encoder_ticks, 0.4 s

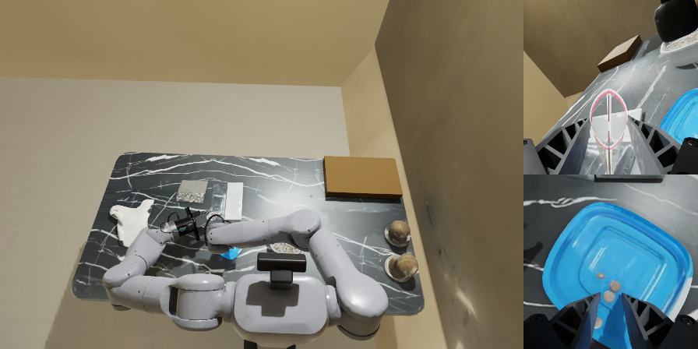R joints -23 -108 -20 -68 151 -5 -71, 308 204 24, 24 0 -97, 2 -100 1, 20. L joints 69 -26 -30 -64 -34 -59 -28, 411 268 92, 52 -84 -17, -77 -37 -51, 33. Camera -154 38 1305, 54 2 -84, 4 -100 0
1789,819,1816,1280,3770,1992,1235,20,2836,1748,1711,1325,1665,1373,1732,33

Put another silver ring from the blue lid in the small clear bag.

1789,817,1814,1280,3769,1992,1237,18,2836,1748,1711,1325,1665,1373,1732,20
